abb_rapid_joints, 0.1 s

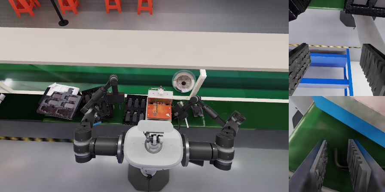R joints -51 55 34 -84 83 81 -86, 396 -225 35, -27 46 -85, 86 51 0, 21. L joints -130 -76 133 -103 -76 132 -78, 391 305 232, -50 -3 -86, 6 -100 0, 53. Camera -175 31 1445, 49 3 -87, 5 -100 -1
T_ROB_R: MoveAbsJ [-51.3,55.4,34.0,-84.1,82.5,81.5,-85.9], vmax, fine, tool0;
T_ROB_R: g_MoveTo 20.5;
T_ROB_L: MoveAbsJ [-129.8,-75.9,133.3,-103.2,-76.2,131.7,-78.2], vmax, fine, tool0;
T_ROB_L: g_MoveTo 52.9;

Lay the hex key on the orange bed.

T_ROB_R: MoveAbsJ [-51.9,56.0,33.8,-82.6,82.3,81.1,-86.9], vmax, fine, tool0;
T_ROB_R: g_MoveTo 20.0;
T_ROB_L: g_MoveTo 52.1;
